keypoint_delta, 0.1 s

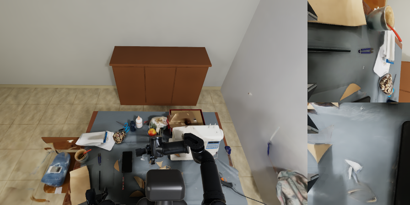R -3 1234 485, -8 100 -2, -19 1 98, 66. L -363 1206 263, -18 56 81, 98 0 21, 94. Camera 1269, 1 76 65, 100 -1 0

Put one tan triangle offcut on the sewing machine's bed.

R500506500499500505501500496 L500500500504500501496500499
